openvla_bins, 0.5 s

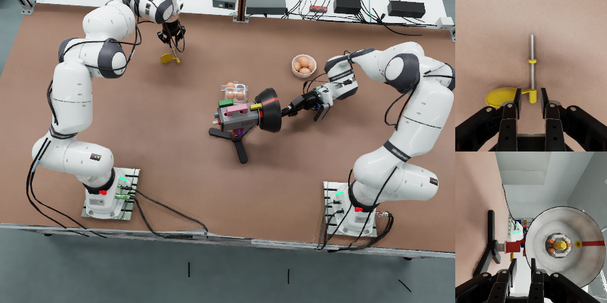R 249 -172 1312, -86 42 -27, 8 -43 -90, 25. L -271 -536 1481, -6 39 92, 93 -32 20, 29. Camera 1276, 1 -36 -93

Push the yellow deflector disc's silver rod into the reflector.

128 128 128 128 128 128 71 127 129 131 128 128 128 83
